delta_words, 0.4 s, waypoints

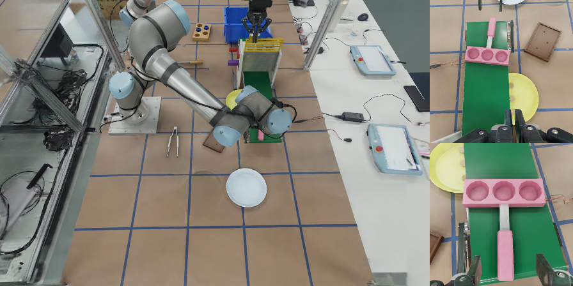R 217 840 564, 6 87 50, 99 0 -12, 62. L 173 635 896, 0 91 -42, -100 1 1, 8. Camera 998, 0 87 50, 100 1 0

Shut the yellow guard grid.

R right 0 tipaway 0 close 20 L away 11 tipaway 0 open 1
